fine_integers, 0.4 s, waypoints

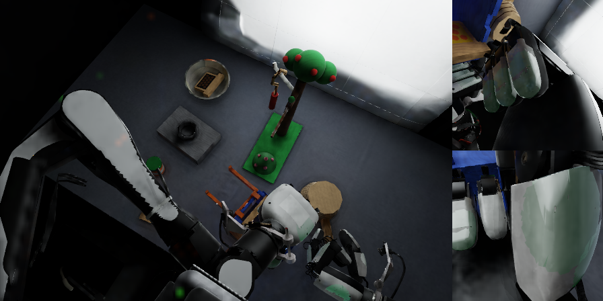R 366 -155 49, 66 32 -68, 45 -89 1, 33, tips 34 101 73, 35 44 78, 22 75 8, 38 73 -4, 53 71 -16. L 299 -53 113, -10 -43 -90, 98 -19 -2, 89, tips 21 -130 81, 22 -16 85, 19 -74 16, 36 -73 4, 52 -73 -8. Camera 186 16 740, 32 19 -93, 51 -86 0
36619,-15519,4889,-26550,-6357,-11665,3258,3396,10082,7287,3482,4352,7835,2178,7501,831,3813,7267,-438,5332,7072,-1622,29910,-5327,11295,21709,17977,-5161,8883,2090,-12978,8057,2202,-1597,8485,1902,-7370,1597,3554,-7335,430,5165,-7317,-751

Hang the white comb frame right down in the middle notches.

27697,-16147,7889,-25834,-9581,-10510,5045,3369,10377,7337,3473,4051,7920,2179,7501,831,3813,7267,-438,5332,7072,-1622,30456,-357,15295,23100,17772,-4292,9454,2091,-12977,8058,2212,-1642,8486,1903,-7370,1598,3553,-7335,428,5164,-7317,-751
